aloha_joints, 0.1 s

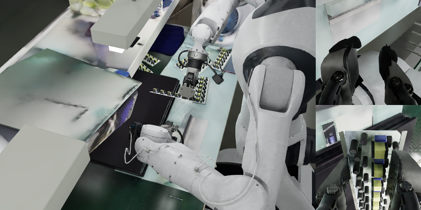R joints -8 -39 -9 -126 -123 -38 -14, 270 4 180, 0 66 -75, 1 75 66, 43. L joints 85 -24 -70 -113 -25 9 -61, 281 188 164, 0 -76 -65, 1 -65 76, 20. Camera 90 878 1044, 23 -66 -72, -94 -33 0
[1.477, -0.414, -1.227, -1.971, -0.436, 0.152, -1.065, 0.16, -0.145, -0.674, -0.159, -2.194, -2.142, -0.663, -0.237, 0.36]

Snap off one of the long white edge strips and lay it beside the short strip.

[1.360, -0.490, -1.179, -2.013, -0.406, 0.282, -1.080, 0.17, -0.145, -0.674, -0.159, -2.194, -2.142, -0.663, -0.237, 0.00]
